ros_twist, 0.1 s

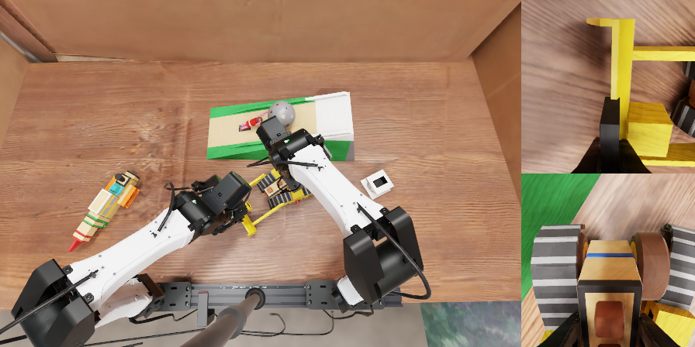R 311 -125 99, 17 -17 -97, -84 -54 -5, 31. L 208 33 81, 20 -23 -95, 50 -81 30, 9. Camera 53 -33 850, 33 0 -95, -1 -100 0

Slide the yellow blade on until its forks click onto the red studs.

right_twist: {linear: {x: 0.000, y: 0.000, z: 0.000}, angular: {x: 0.03, y: -0.01, z: 0.03}}
right_gripper: {position: 0.000}
left_twist: {linear: {x: 0.003, y: -0.006, z: 0.002}, angular: {x: 0.01, y: -0.03, z: -0.02}}
left_gripper: {position: 0.000}
